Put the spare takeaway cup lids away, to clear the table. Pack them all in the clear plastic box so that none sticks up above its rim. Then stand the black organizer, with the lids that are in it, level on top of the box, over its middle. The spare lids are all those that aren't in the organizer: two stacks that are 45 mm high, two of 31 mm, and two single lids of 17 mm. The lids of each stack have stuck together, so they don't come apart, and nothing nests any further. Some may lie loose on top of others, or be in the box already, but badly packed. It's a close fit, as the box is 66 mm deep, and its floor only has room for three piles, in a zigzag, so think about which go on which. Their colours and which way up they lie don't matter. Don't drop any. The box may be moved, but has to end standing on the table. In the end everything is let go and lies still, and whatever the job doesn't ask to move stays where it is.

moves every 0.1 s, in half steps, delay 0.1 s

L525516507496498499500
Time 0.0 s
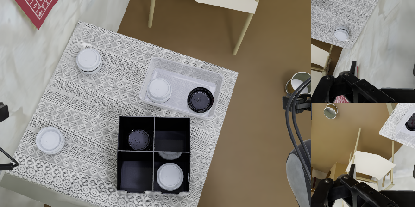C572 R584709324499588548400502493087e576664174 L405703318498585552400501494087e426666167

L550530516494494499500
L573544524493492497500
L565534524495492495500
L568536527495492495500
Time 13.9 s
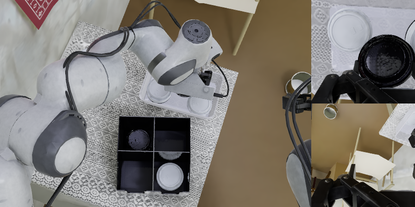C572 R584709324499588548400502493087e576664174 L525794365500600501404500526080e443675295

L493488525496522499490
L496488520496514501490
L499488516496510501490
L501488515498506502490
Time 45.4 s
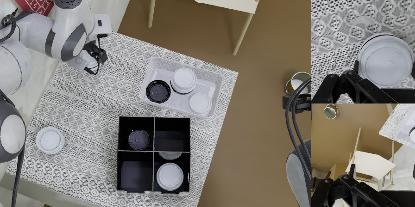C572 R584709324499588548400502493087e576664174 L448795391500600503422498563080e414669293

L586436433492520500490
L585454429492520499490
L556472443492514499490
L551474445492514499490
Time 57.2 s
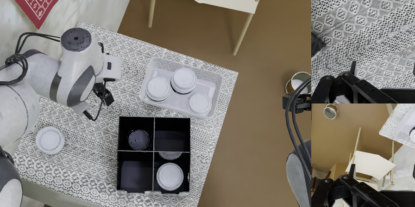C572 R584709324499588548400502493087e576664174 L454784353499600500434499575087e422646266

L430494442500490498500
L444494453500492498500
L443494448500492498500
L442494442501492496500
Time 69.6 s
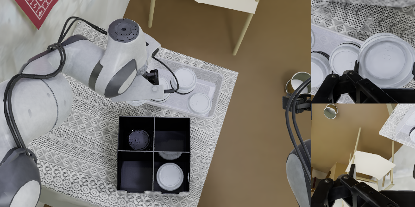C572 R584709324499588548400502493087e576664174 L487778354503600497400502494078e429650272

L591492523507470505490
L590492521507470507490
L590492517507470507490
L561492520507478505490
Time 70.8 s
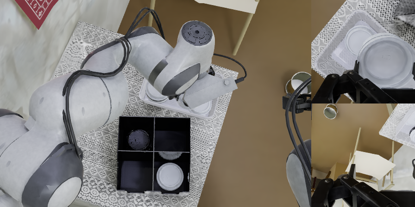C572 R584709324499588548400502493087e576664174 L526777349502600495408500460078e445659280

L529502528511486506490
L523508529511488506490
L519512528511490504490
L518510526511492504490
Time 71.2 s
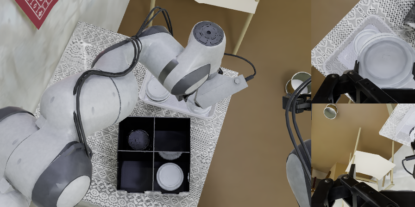C572 R584709324499588548400502493087e576664174 L531778349502600495411499455078e448661281

L518508526511492504490
L518506526511492504490
L518506526511492504490
L516506525511492504490
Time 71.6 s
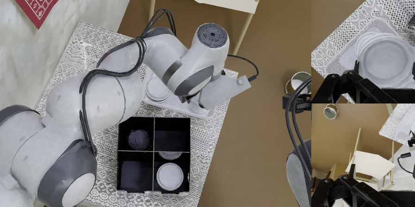C572 R584709324499588548400502493087e576664174 L533780349501600495412499453078e450663282

L511502527511494504490
L507498526511496504490
L505494527511496504490
L503492527513496505490
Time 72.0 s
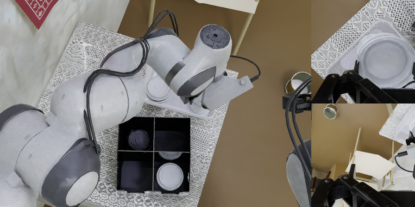C572 R584709324499588548400502493087e576664174 L535782349501600494412499452078e451664283

L501492527513496505490
L501492525511496504490
L503492519510498502490
L504494513508498501490
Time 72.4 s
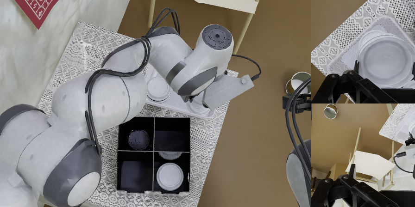C572 R584709324499588548400502493087e576664174 L535781351500600497413499451078e452665283

L500498508
L499500504
hold
hold
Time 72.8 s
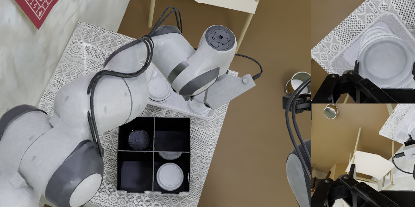C572 R584709324499588548400502493087e576664174 L535781352499600500413499450078e452665283

hold
hold
hold
L499500496
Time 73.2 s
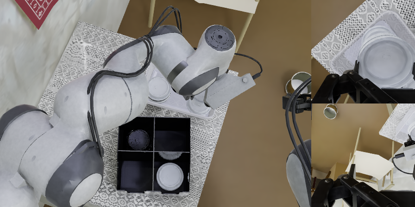C572 R584709324499588548400502493087e576664174 L535781353499600500413500450078e452665283

L499500496
L497510495
L494520497
L494528497
L496534499
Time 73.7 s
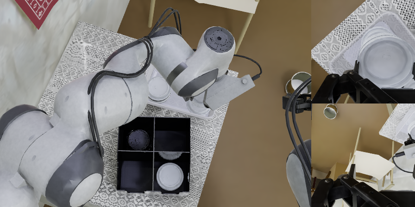C572 R584709324499588548400502493087e576664174 L535782352500600500413500450078e452665283

L500538500
L504540501
L506540501
L506538501
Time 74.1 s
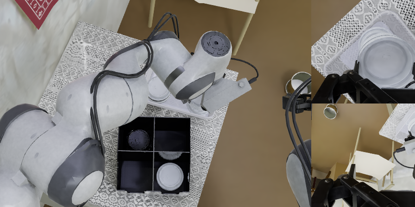C572 R584709324499588548400502493087e576664174 L534787352499600500413500450078e453666284

L506530503
L506526503
L506524503
L506524503
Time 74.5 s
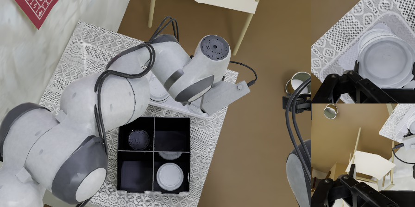C572 R584709324499588548400502493087e576664174 L534791352500600500413500450078e454668285

L506520503
L506522503
L506522503
L506518503
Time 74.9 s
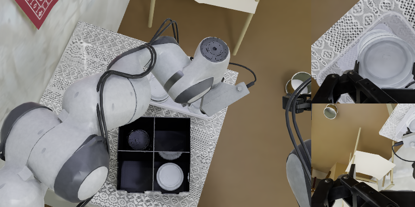C572 R584709324499588548400502493087e576664174 L534793351500600500413500450078e454669286

L506514503
L506510503
L506506503
L505506505
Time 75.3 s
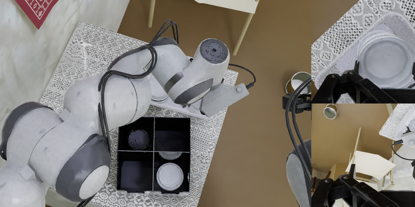C572 R584709324499588548400502493087e576664174 L534794351499600500413500450078e454669286

L505504505
L505502505
L503500505
L504500503
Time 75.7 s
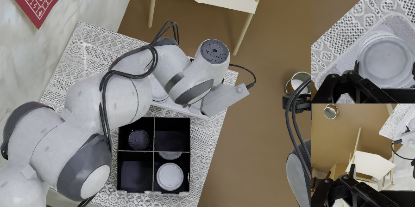C572 R584709324499588548400502493087e576664174 L534795352500600500413500450078e455670286

hold
hold
hold
hold
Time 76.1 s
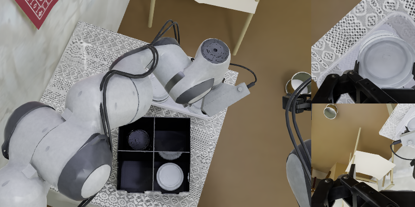C572 R584709324499588548400502493087e576664174 L535795352500600500413500450078e455670287

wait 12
L498498500498500500514
L498498500498500500509
L498498500500500500509
hold
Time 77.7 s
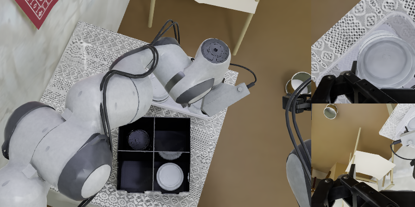C572 R584709324499588548400502493087e576664174 L535795352499600500413500450086e455670287

hold
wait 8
L500470500
L500442500
L498416498
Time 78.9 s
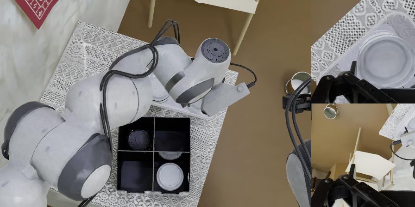C572 R584709324499588548400502493087e576664174 L535794352499600501413500450087e455670286

L499400494
L497394485
L494398480494502497500
L477406461493510497494
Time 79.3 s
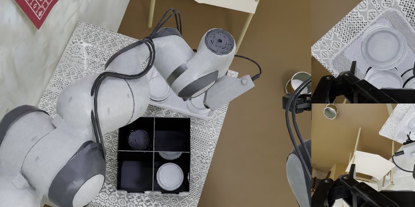C572 R584709324499588548400502493087e576664174 L535780353499600503414500449087e453664282

L460414444492518499494
L441438424494526499488
L429456411494528499492
L426470407496528499495
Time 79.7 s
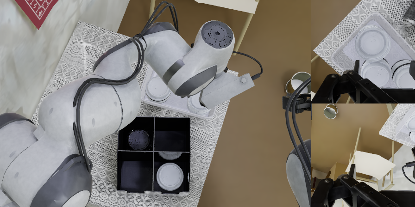C572 R584709324499588548400502493087e576664174 L531768349499600502410500456075e448656275

L426478407496530497493
L429480411499530496492
L432482416501528496493
L431480416501528496492
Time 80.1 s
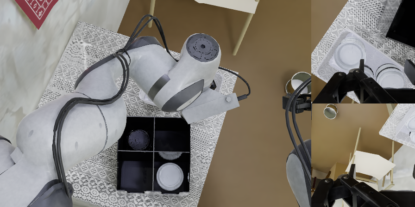C572 R584709324499588548400502493087e576664174 L521765337498600499405498470065e443648264

L431478416501530494492
L434478418503528494494
L434478420503528494492
L437478427505526495492
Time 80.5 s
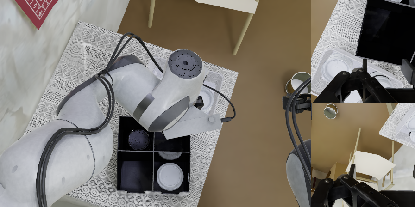C572 R584709324499588548400502493087e576664174 L512763326498600498401498483057e439642252

L445480435505524495492
L453482446505520495500
L468488463505514495500
L477496469505512495494
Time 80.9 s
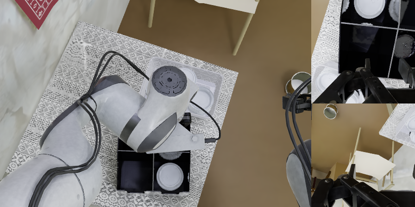C572 R584709324499588548400502493087e576664174 L503760317497600498400497494049e436639238

L482502474503512494494
L486506475501510492500
L490504478501510492500
L494504480503508493500
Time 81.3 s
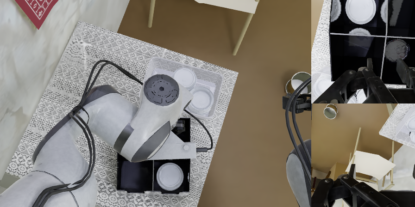C572 R584709324499588548400502493087e576664174 L500760313497600499400497499043e435638233

L493502482503508493500
L495502481503508494500
L495500481503508494500
L501498486503506494500
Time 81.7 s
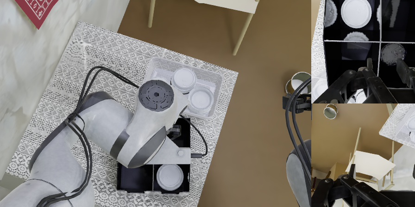C572 R584709324499588548400502493087e576664174 L497761311497600499400497502043e435638230

L506498491501504492500
L507498495501504492500
L509498498501504492500
L509498498501502492500
